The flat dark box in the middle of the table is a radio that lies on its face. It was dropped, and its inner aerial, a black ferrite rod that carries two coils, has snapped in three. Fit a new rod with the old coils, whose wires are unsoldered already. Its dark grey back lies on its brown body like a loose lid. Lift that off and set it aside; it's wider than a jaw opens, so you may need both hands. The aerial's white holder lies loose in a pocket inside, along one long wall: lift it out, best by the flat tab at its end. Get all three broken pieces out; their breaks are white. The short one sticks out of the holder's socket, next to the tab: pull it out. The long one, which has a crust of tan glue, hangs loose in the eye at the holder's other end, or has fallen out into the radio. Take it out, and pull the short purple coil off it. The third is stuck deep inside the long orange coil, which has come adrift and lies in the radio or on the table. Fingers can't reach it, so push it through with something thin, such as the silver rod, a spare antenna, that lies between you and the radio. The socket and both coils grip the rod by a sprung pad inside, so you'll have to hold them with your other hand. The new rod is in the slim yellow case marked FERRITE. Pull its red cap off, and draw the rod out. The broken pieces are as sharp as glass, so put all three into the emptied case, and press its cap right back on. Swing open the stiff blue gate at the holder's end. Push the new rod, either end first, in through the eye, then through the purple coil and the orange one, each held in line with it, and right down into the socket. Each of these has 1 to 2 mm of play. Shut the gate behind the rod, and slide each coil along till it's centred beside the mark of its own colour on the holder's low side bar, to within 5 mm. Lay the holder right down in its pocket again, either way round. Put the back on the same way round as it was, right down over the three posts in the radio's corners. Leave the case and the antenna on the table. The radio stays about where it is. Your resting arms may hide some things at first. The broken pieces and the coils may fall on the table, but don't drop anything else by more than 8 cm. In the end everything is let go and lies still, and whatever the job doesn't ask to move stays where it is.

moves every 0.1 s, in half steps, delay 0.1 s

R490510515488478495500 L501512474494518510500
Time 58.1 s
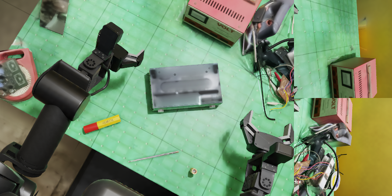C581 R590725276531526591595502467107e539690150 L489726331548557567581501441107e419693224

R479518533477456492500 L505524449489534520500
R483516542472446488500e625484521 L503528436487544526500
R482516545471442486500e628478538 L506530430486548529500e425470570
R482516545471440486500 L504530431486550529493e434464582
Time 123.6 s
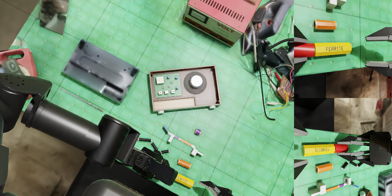C581 R540753216437571533547501588041e601648151 L515763229551582473453500412025e418678271

R461534525
R478544515
R487540505
R488532502
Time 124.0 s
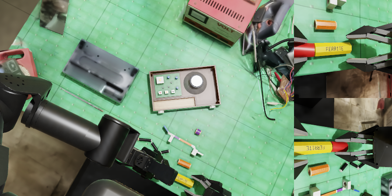C581 R535760220437571532546500589041e599655155 L515764229551582473453500412025e418678271

R492516502
R496506500
R496500500501500502460
R496500500501500502460
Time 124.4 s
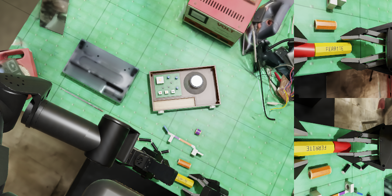C581 R534763220437571532546500589035e597658156 L515764229551582473453500412025e418678271

R497500499500500500472
R497500499500500500476
R497500499500500500476
R497500499500500500476
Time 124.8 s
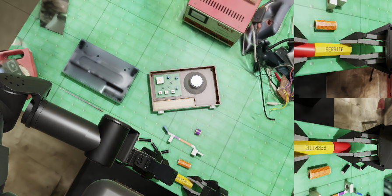C581 R534763220437571532546500589025e597658156 L515764229551582473453500412025e418677271

L495500503
L488500507
L476502514
L467502519
R506502499 L458504524
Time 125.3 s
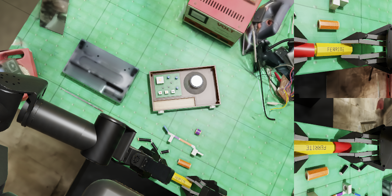C581 R533763220437570532546500589025e597658156 L512763230551582473453500412025e415676272

L461500525
L476500518
L492502509
hold
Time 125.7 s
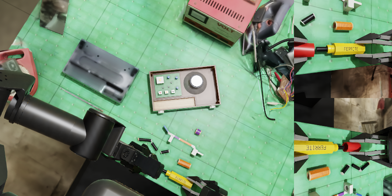C581 R533763220437571532546500589025e597658156 L506764233550582473453500412025e410673273

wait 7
L479490512
L460480523
L421488547
L395496562
